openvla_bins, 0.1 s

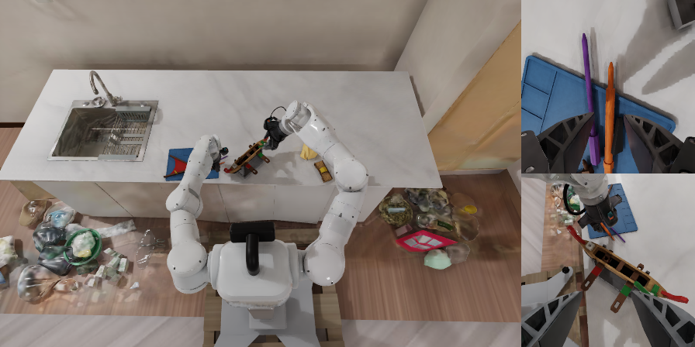R 18 -137 1293, -53 33 78, 16 -87 47, 49. L -245 -49 1534, -5 30 95, 40 88 -26, 29. Camera 1351, -2 -48 -88

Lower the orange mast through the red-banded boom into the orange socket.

128 128 128 128 128 128 166 127 129 133 128 128 128 93
